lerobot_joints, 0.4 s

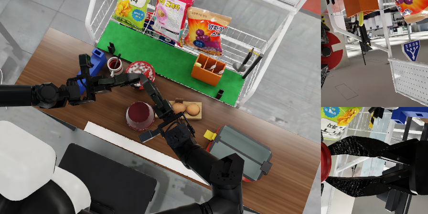R joints 94 -127 -43 -103 25 19 -52, 488 -86 220, 58 81 6, -24 10 97, 57. L joints -40 38 -80 -93 129 -6 -32, 480 -74 222, 53 -83 17, -21 7 98, 27. Camera 175 -279 1249, 22 9 -97, 39 -92 0
{"right_j1.pos": 93.9, "right_j2.pos": -127.3, "right_j3.pos": -43.2, "right_j4.pos": -103.4, "right_j5.pos": 24.7, "right_j6.pos": 19.1, "right_j7.pos": -51.9, "right_grip.pos": 63, "left_j1.pos": -40.2, "left_j2.pos": 37.9, "left_j3.pos": -80.3, "left_j4.pos": -92.9, "left_j5.pos": 129.2, "left_j6.pos": -5.8, "left_j7.pos": -31.6, "left_grip.pos": 29}

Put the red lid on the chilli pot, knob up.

{"right_j1.pos": 93.9, "right_j2.pos": -127.2, "right_j3.pos": -43.3, "right_j4.pos": -103.4, "right_j5.pos": 24.7, "right_j6.pos": 19.1, "right_j7.pos": -52.0, "right_grip.pos": 50, "left_j1.pos": -40.4, "left_j2.pos": 37.7, "left_j3.pos": -80.3, "left_j4.pos": -92.5, "left_j5.pos": 129.5, "left_j6.pos": -5.5, "left_j7.pos": -31.2, "left_grip.pos": 0}
